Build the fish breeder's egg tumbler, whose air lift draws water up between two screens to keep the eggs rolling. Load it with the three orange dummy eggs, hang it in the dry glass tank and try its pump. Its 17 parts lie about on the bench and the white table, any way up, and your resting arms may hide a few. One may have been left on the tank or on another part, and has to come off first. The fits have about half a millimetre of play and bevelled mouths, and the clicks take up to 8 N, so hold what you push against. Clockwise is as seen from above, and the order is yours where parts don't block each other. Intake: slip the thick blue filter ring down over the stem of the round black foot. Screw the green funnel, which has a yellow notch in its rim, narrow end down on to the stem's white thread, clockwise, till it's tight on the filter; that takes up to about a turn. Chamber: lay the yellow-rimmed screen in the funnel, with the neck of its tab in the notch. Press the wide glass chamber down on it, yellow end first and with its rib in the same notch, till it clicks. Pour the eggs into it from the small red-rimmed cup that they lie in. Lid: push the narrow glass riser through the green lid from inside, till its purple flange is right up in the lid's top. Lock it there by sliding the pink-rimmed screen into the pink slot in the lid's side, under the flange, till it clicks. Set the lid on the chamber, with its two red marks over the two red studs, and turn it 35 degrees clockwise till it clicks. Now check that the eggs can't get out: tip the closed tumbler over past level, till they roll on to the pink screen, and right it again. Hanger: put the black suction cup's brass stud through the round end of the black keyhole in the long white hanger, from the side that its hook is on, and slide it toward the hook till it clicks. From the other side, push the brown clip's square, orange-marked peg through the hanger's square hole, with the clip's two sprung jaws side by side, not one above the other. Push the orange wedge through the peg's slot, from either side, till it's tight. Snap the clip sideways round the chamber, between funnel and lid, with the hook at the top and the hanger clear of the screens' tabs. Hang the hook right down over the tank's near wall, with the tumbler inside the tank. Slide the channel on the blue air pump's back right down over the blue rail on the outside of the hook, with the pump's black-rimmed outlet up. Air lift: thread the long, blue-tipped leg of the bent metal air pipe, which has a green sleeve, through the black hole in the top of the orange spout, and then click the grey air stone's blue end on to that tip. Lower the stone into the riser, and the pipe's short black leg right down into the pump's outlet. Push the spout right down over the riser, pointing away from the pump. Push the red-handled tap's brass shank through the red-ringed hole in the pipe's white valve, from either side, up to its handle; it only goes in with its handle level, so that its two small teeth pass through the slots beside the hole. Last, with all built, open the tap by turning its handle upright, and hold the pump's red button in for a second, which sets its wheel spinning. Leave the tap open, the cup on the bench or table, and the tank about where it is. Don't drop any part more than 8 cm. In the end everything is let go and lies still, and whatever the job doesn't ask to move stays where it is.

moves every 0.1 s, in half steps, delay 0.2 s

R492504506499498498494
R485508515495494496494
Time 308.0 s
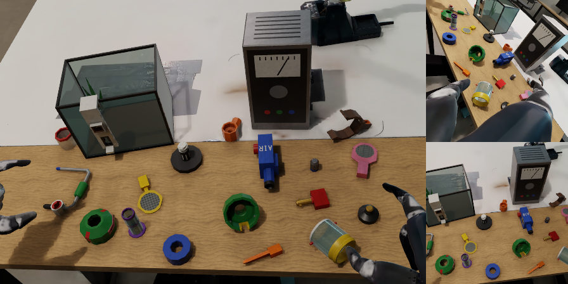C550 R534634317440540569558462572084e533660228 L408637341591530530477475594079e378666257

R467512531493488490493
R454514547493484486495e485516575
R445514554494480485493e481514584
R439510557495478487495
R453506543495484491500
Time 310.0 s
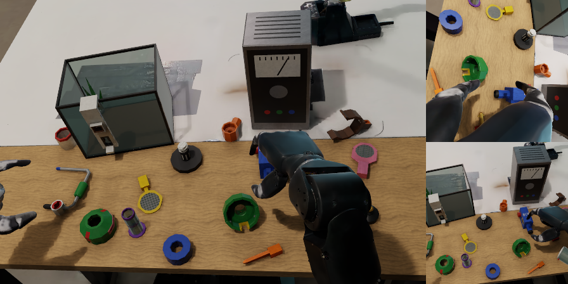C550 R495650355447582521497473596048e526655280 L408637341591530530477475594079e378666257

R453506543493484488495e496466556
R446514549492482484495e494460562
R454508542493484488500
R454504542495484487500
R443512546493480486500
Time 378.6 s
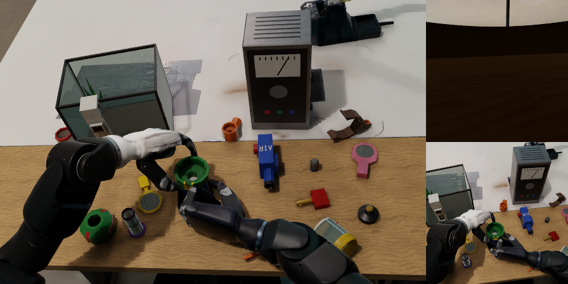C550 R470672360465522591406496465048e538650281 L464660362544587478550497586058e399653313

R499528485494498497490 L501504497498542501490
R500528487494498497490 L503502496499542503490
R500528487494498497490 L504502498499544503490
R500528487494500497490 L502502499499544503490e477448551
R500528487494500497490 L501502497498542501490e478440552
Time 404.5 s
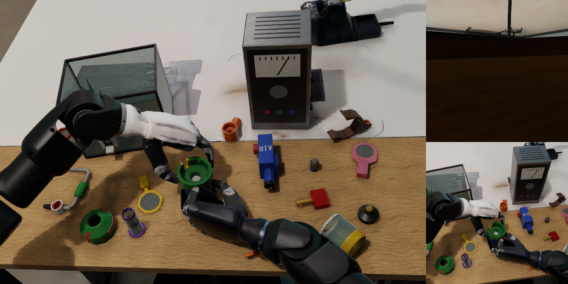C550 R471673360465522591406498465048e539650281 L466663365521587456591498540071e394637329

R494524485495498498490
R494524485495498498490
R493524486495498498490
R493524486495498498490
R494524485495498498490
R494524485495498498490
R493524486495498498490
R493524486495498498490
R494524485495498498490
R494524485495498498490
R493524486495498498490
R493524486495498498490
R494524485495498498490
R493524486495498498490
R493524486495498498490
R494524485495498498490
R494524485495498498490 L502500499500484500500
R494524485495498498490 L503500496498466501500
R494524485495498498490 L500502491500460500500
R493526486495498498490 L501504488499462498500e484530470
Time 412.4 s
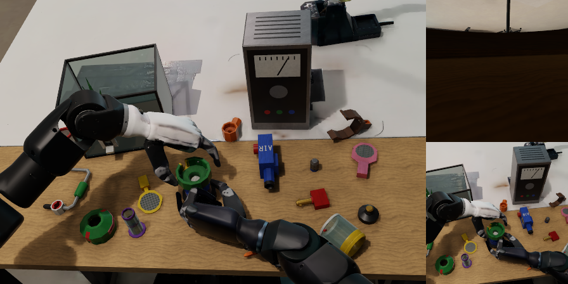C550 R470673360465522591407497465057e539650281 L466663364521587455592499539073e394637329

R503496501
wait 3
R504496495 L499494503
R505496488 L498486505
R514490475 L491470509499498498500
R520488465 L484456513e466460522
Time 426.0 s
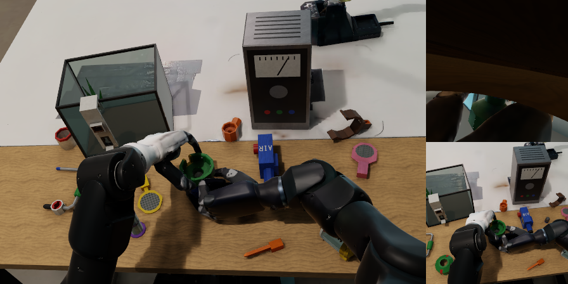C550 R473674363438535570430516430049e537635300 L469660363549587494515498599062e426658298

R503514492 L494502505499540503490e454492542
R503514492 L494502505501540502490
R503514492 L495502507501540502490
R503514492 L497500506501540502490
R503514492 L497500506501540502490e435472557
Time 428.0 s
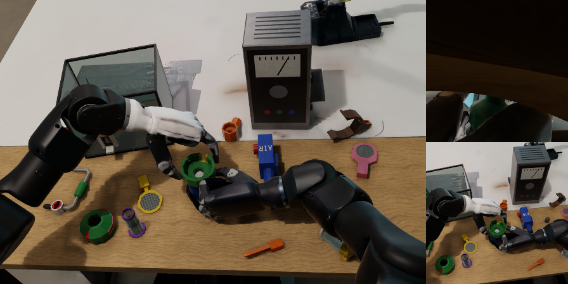C550 R473674364438535571430516431049e537635300 L467661366522587455591498540062e399638329

R502514490
R502514490
R500514491
R500514491
R502514490
R502514490
R502514490
R500514491
R499514489 L500500500500500500521
R502514490 L498500501500500500521
R500514491 L498500501500500500514
R500514491 L505496497499500498505
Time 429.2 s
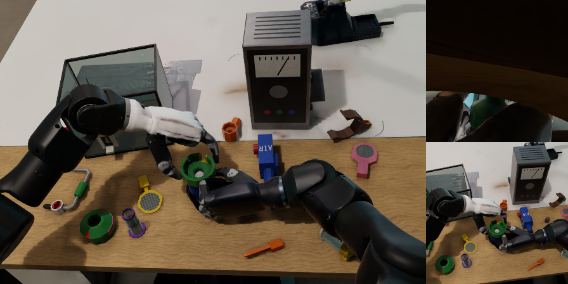C550 R473674364438535571430516431049e537635300 L467661366521587456591499541072e398638329

R502514490 L506496495
R502514490 L504496495
R502514490 L504498498
R500514491 L503500496500492500500
R500514491 L502502495500484500500
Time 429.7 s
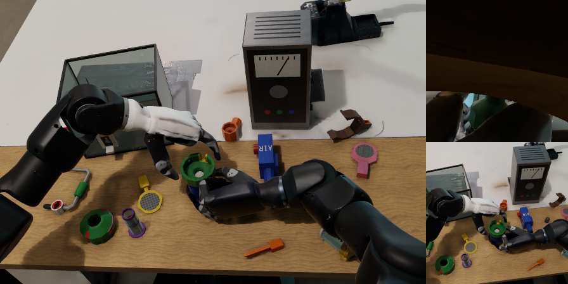C550 R473674364438535571430516431049e537635300 L467661366521587456591499541073e398638329

R502514490 L500506491500480500500
R502514490 L497508490500480500500e469510489
R502514490 L497506490499472498500e467512485
R500514491 L491506496501464502500
R500514491 L495506494500460500500
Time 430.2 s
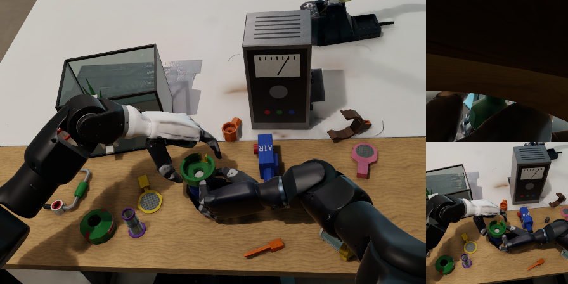C550 R473674364438535571430516431049e537635300 L468661365529587460583498556073e396641326

R502514490 L501506488497462499500
R502514490 L506506486497462499500
R502514490 L507504487499462498500
R500514491 L508504485499464498500
R500514491 L506504486497464499500
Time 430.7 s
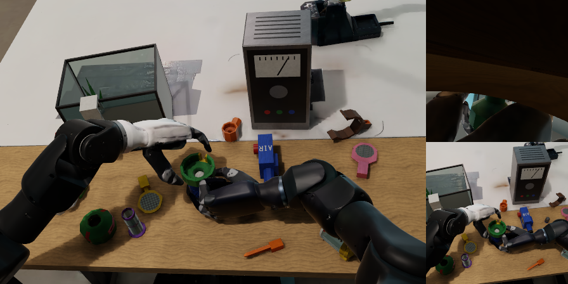C550 R473674364438535571430516431049e537635300 L467661365542588476554498584073e397649318

R502514490 L509502486496470497500e578546438
R502514490 L514502484496478493500e572536444
R502514490 L512504485497482495500
R500514491 L508504489496480497500
R500514491 L505500493496472497500e577516448
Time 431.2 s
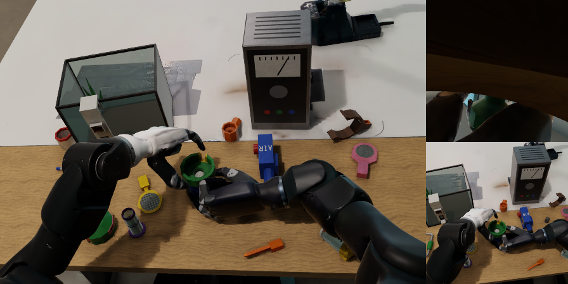C550 R473674364438535571430516431049e537635300 L468661364546588487531497595073e410656308

R502514490 L509496491498464496500
R502514490 L517500484496478493460
R502514490 L516500487496496493460e530502480
R500514491 L504502495497500499460
R500514491 L501504497497500499460
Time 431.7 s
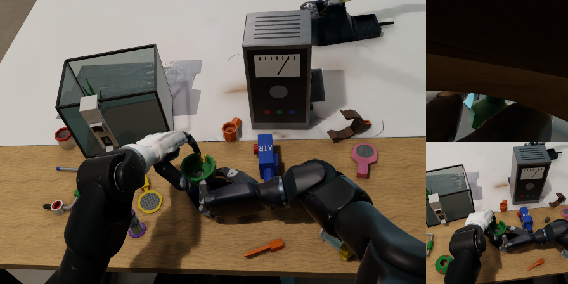C550 R473674364438535571430516431049e537635300 L469661363549587496511498599061e422659300

R500514491 L502502499500500500460
R500514491 L502500499500508500490
R502514490 L500502500500518500490
R502514490 L501502502500522500490
R500514491 L497502504501522502490e505498502
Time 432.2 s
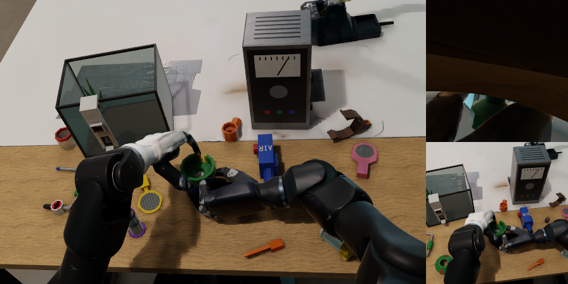C550 R473674364438535571430516431049e537635300 L468661363549587494516497599061e422658300

R500514491 L496504502499530503490e497496511
R502514490 L499502503497534499490
R502514490 L498504501498540501490
R502514490 L497502504498542501490
R500514491 L497502504498542501490e437476556
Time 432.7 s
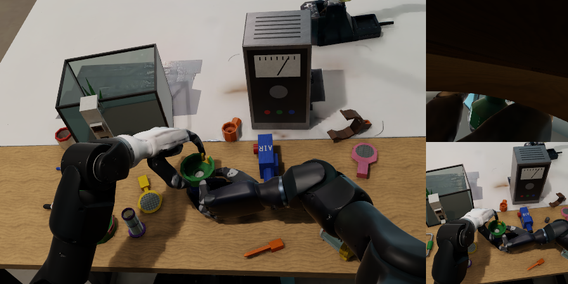C550 R473674364438535571430516431049e537635300 L468661364546587481543497590061e416657305

R500514491 L497502504499540503490e434470560
R502514490 L496502502500534504490
R502514490 L498502501500526504490
R500514491 L498502501499522503490
R500514491 L500502500499522503490e461470537
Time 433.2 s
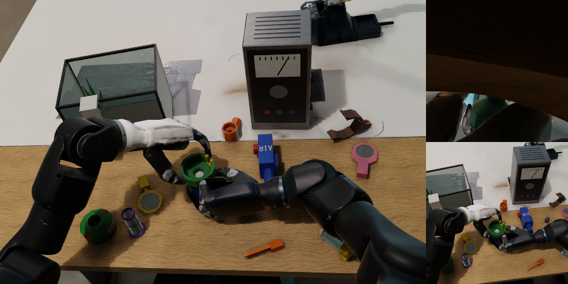C550 R473674364438535571430516431049e537635300 L467661365538587468568497573061e405651316

R502514490 L500502500499530503490e453458548
R502514490 L496504500500540504490
R502514490 L498502501500544504490
R500514491 L498502501499542503490
R500514491 L498502501499524503490e486460534
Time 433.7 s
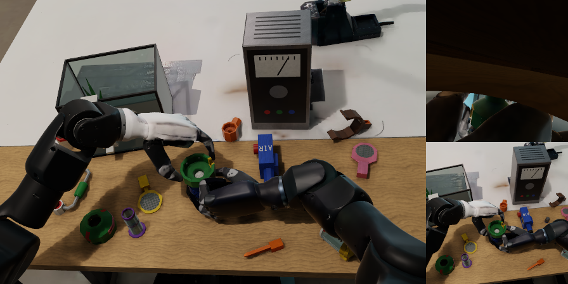C550 R473674364438535570430516430049e537635300 L467661366527587459586497551061e399644324

R502514490 L498502501499508503490e483476520
R503514492 L496502500
R500514491
R500514491
R503514492
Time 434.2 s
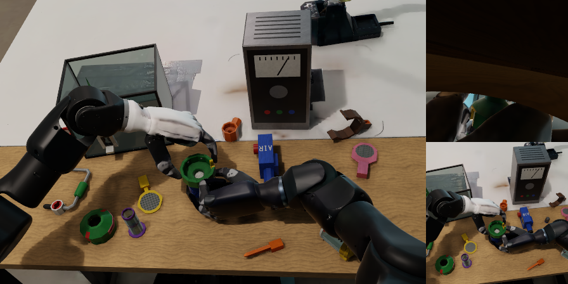C550 R473674363438535570430516430049e537635300 L467661366522587457591497541061e398638329

R503514492
R500514491
R503514492
R503514492
R501514493
R503514492
R503514492
R500514491 L499502498498500501522
R503514492 L499502498498500501522
R503514492 L499502498500500500515
R503514492 L503496505504498498505
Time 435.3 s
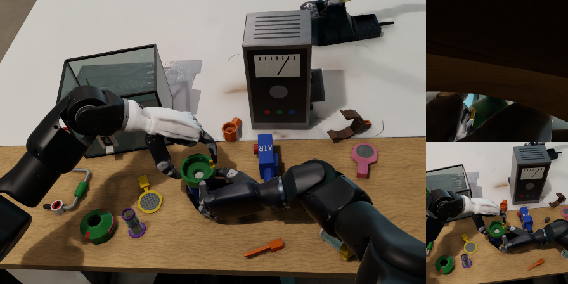C550 R473674363438535570430516430049e537635300 L466662365520587455592499540071e397638329

R503514492 L502498504
R501514493 L502498504
R503514492
R503514492 L501500502500490500500
R503514492 L500500500500482500500
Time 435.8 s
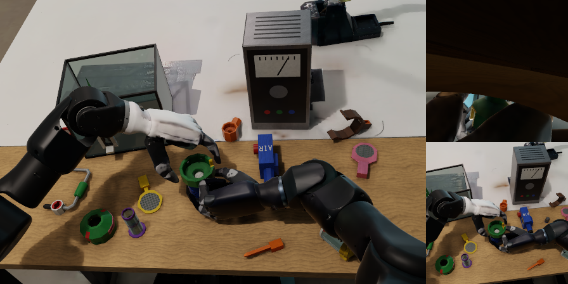C550 R473674363438535570430516430049e537635300 L466662365520587456591499540073e397639328

R503514492 L500502496499480498500
R503514492 L499504494499480498500e473506492
R503514492 L501504493500472500500e471510488
R501514493 L495504494501464502500
R500514491 L497502495500460500500
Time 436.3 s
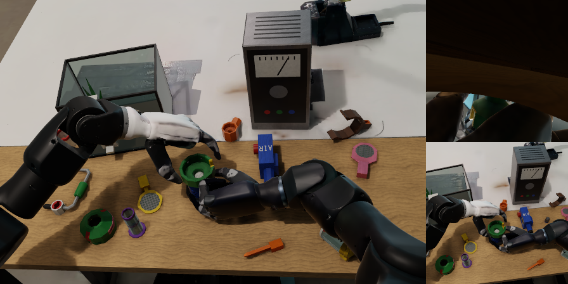C550 R473674363438535570430516430049e537635300 L467662365530587460581499558073e395642325

R503514492 L502504490497462499500
R503514492 L506502486499464498500
R503514492 L506502486499464498500
R503514492 L508504485497462499500
R501514493 L509504486497462499500e573550441
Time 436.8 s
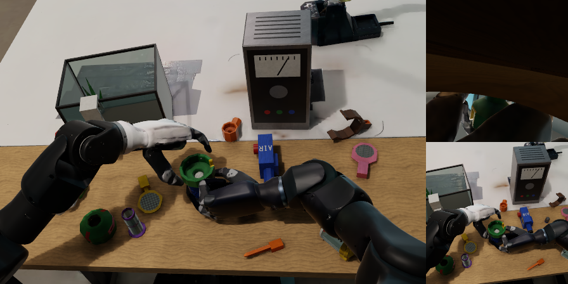C550 R473674363438535570430516430049e537635300 L466661365542588476554497584073e396649318

R503514492 L514500484497472495500
R503514492 L517502480494480492500
R503514492 L510504488496480497500e561524457
R503514492 L506500495498480496500e561518457
R503514492 L514498488495474496500
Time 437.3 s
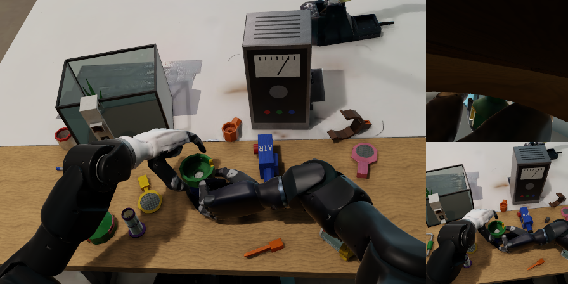C550 R473674363438535570430516430049e537635300 L467662364546588487532497595073e408656309

R503514492 L511498490496464497500
R503514492 L514496488497480495460e567506456
R503514492 L518498486496496493460e534502478
R500514491 L509498495498500496460
R500514491 L505498497499500498460
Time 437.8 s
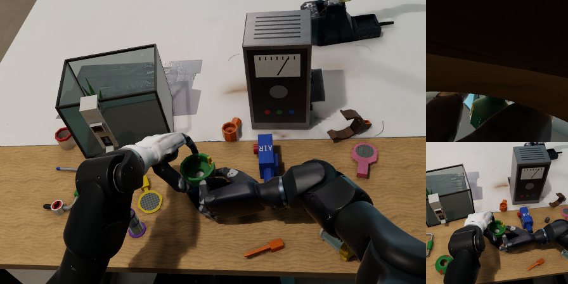C550 R473674364438535571430516431049e537635300 L468662363548587496511499599061e422659299

R500514491 L507498496499500498460
R500514491 L506498499500510500490
R500514491 L504498500500518500490
R500514491 L503500501500522500490e501498502
R500514491 L501500502500524500490e505498502
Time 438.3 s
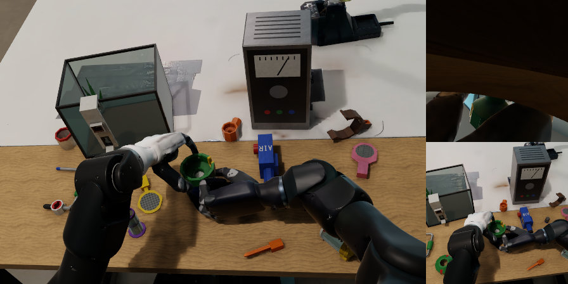C550 R473674364438535571430516431049e537635300 L468662363549587494515498599061e422659299

R500514491 L503500501499530498490
R500514491 L501500502499538498490
R500514491 L499502503498542501490
R500514491 L499502503499542503490
R500514491 L501502502499542503490e437476556
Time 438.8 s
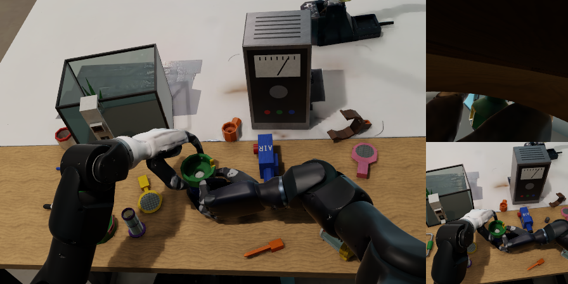C550 R473674364438535571430516431049e537635300 L467662364546587481542497591060e416657304

R500514491 L500500500499542503490e433470558
R500514491 L498502501500536504490
R500514491 L499502498500528504490
R500514491 L501500497499524503490
R500514491 L501500497501524502490e459470538
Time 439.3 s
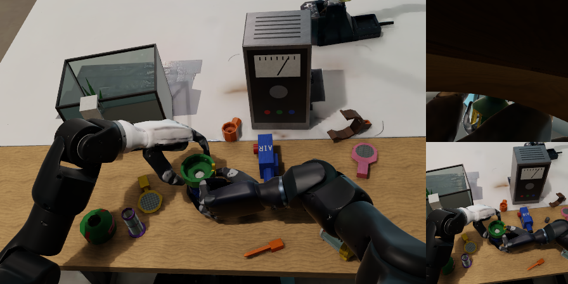C550 R473674364438535571430516431049e537635300 L467662365538587468568497574060e405652315

R500514491 L501502497499532503490e451458548
R500514491 L498502496500540504490
R500514491 L499502498500544504490
R500514491 L499500498499544503490
R500514491 L499500498499526503490e486458537
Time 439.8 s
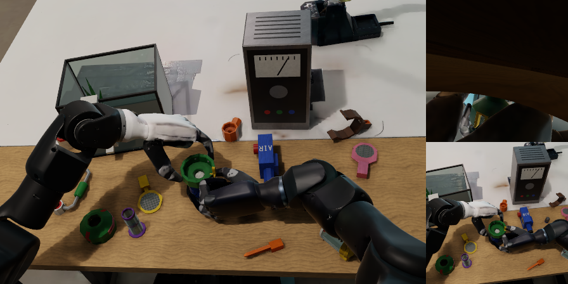C550 R473674363438535570430516430049e537635300 L467662366528587460585497552060e399644324

R501514493 L499500498499510503490e483476520
R503514492 L496502497
R501514493
R501514493 L498500496
R503514492 L498500496
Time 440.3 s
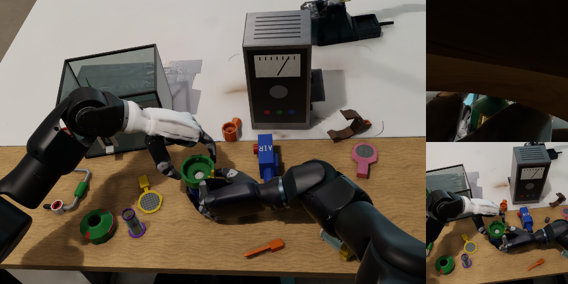C550 R473674363438535570430516430049e537635300 L467662367522587457591498542060e397638329

R501514493 L498502496
R501514493 L498500496
R501514493
R503514492
R503514492
R503514494
R502514495
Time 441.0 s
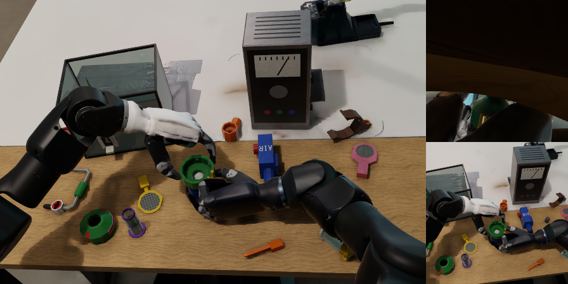C550 R473674363438535570430516430049e537635300 L466662366522587456591498542060e397638329

R502514495
R503514494 L500500500500500500524
R504514495 L500500500500500500524
R503514494 L500500500500500500516
R503514494 L501498506501496497505
R503514494 L501498506
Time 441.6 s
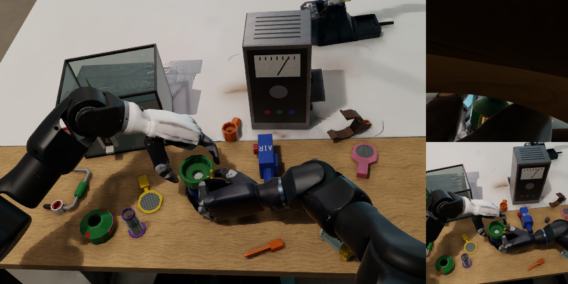C550 R473674363438535570430516430049e537635300 L466662365520587455592499540072e397638329

R503514494
R502514495
R502514495 L501502502500490500500
R503514494 L500502500500482500500
R503514494 L502502495500480500500
R503514494 L501504493500480500500e473506492
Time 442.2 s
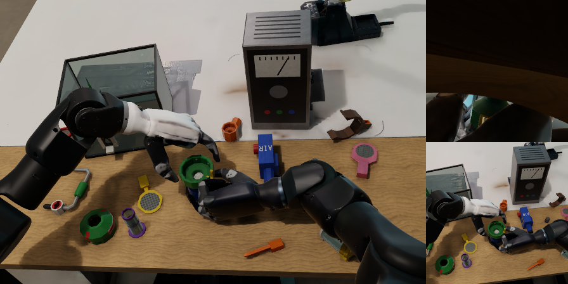C550 R473674363438535570430516430049e537635300 L466662366523587457588499547073e396640328

R503514494 L501504493499472498500e471510488
R503514494 L493504495501464502500
R503514494 L495504494501462502500
R502514495 L501504488498462501500
R502514495 L506504486497464499500
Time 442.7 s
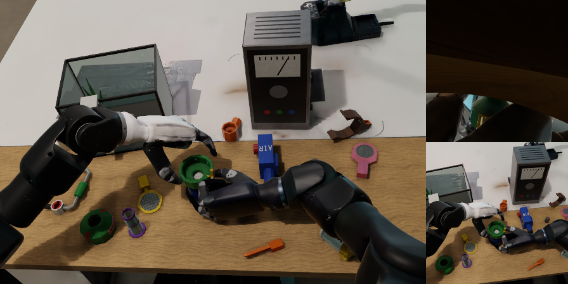C550 R473674363438535570430516430049e537635300 L466662366535588467571498570073e394644323

R503514494 L508504485499464498500
R503514494 L506504486499462498500
R503514494 L509504486499464498500e570550440
R503514494 L512504485496472497500e578546438
R503514494 L518502482494478492500
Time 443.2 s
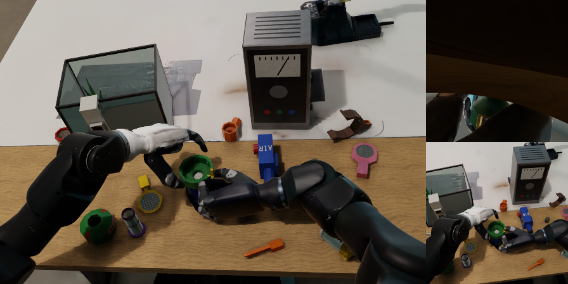C550 R473674363438535570430516430049e537635300 L466662366543589484541497591073e399651315

R503514494 L513500486497482495500
R502514495 L507500492498480496500
R502514495 L507500492496472497500e579518447
R503514494 L510498493496464497500
R503514494 L517498489497480495460
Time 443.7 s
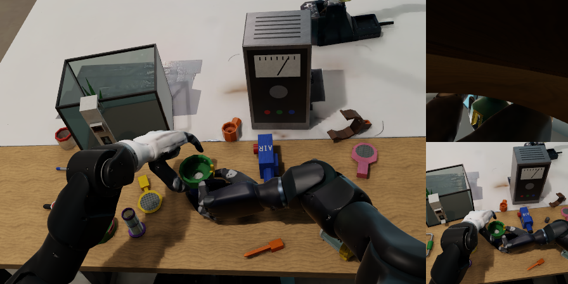C550 R473674363438535570430516430049e537635300 L466662364546588493520498598074e413658305

R503514494 L517498489497496495460e530502480
R503514492 L505498497499500498460e514500493
R503514492 L504498500499500498460
R503514492 L504498500500500500460
R503514492 L504498500502510499490
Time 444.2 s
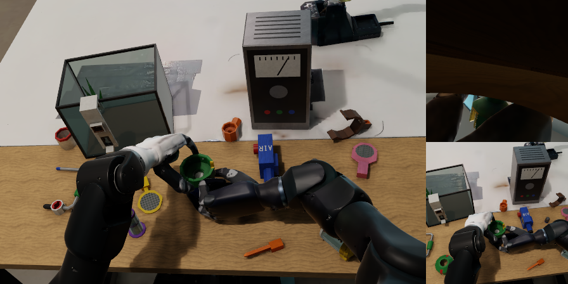C550 R473674363438535570430516430049e537635300 L468662363549587496511499599060e422659299

R501514493 L503498501502518499490
R501514493 L499500503500522500490e500498504
R503514492 L499502503501522502490e505498504
R503514492 L502500504499528498490
R503514492 L499500503497536499490
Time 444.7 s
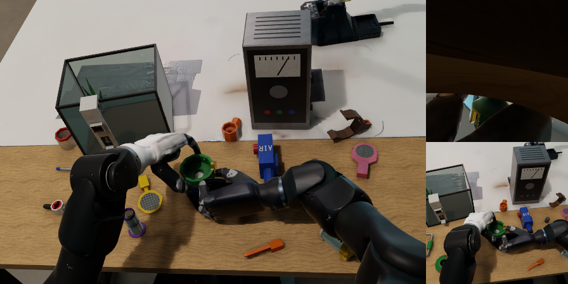C550 R473674363438535570430516430049e537635300 L468662363548587490524498597060e420659300

R503514492 L498500505498540501490
R503514492 L498500505501542502490
R503514492 L497500504501542502490e439476555
R501514493 L497500504499542503490e436470559
R503514492 L497500504500534504490
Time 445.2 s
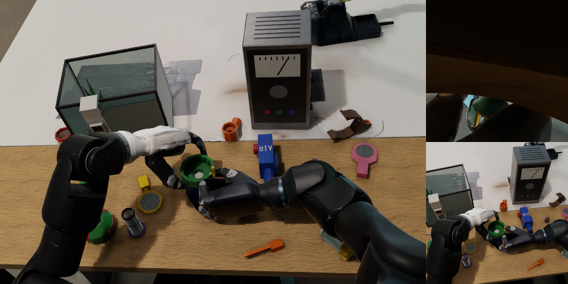C550 R473674363438535570430516430049e537635300 L467662364543586474555497584060e412656308

R503514492 L498500501500526504490
R503514492 L500500500501522502490e464474535
R503514492 L500502500500522500490e458472536
R501514493 L498502501499532503490
R503514492 L498502501499540503490
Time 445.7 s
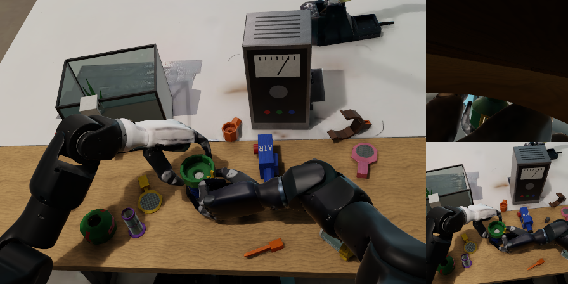C550 R473674363438535570430516430049e537635300 L467662365536587466573497568060e402649318

R503514492 L498500501499542503490
R503514492 L499498503501542502490e479438554
R503514492 L498498501499526503490e480454540
R503514492 L496500502500510504490
R501514493
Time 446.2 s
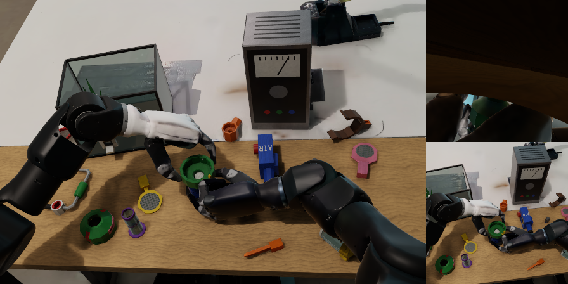C550 R473674363438535570430516430049e537635300 L467662366523587456590498543060e398641327

R501514493
R503514492 L498502496
R503514492 L498502496
R503514492 L498500496
R501514493 L498500496
R501514493
R503514492
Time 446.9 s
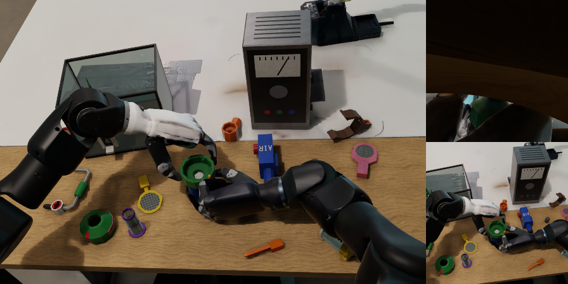C550 R473674363438535570430516430049e537635300 L467662366522587456591498542060e398639329

R503514492
R503514494
R502514495
R500508496
R501502497499498498490
R499502498
R500502500502498499518 L500500500500498500523e482486509
R502502499502500499518 L500500500500498500523e482486509
R502504499499500498514 L497500504503500501516
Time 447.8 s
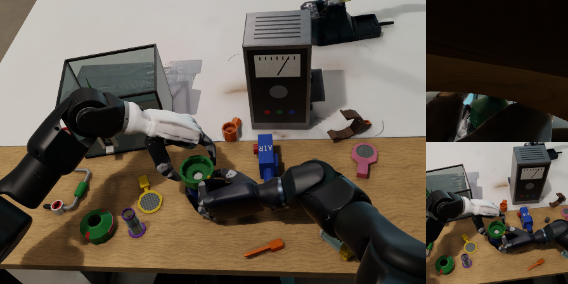C550 R473674363437535570431516430049e537635300 L466662366522587456591499541060e397638329

R498500496500498500505 L502498508502498499505
R498500496 L501498506
hold
L502498504
R499494498
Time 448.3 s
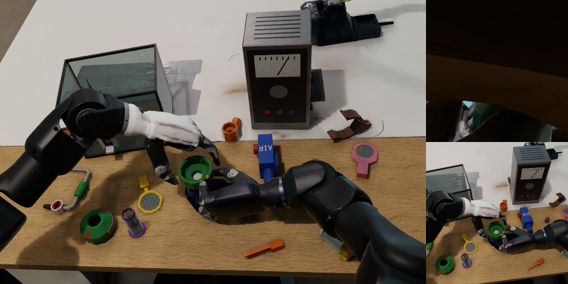C550 R473674363438535570430516430056e537635300 L466663365520587455591499541073e395637330

R499488498
R497490499
R497490504 Le488490507
R498490505 Le488490507
R499490507
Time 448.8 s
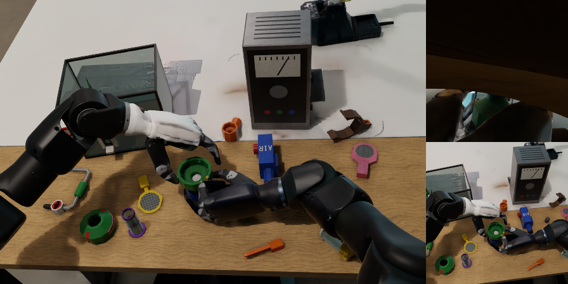C550 R473674362437536569431516429056e538635300 L467663365521587455591499541073e395637330

R499490507
R498490505
R498492505
R501492506
R500492504
R498492505
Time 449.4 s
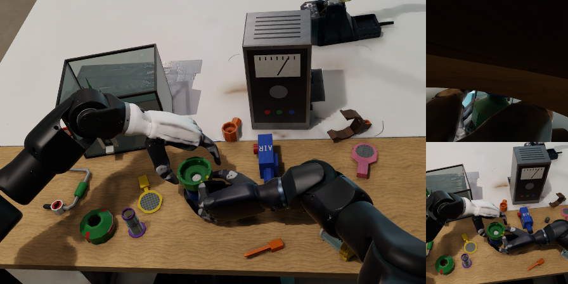C550 R473674362437536569431516429056e538634300 L466663365520587455591499541073e394636331

R500494504
R501496502
R498496501
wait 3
R504496495
R511494490
R524488481498502501500
R534486471 Le486486507
R546482467490506507500 L495498494e476486506
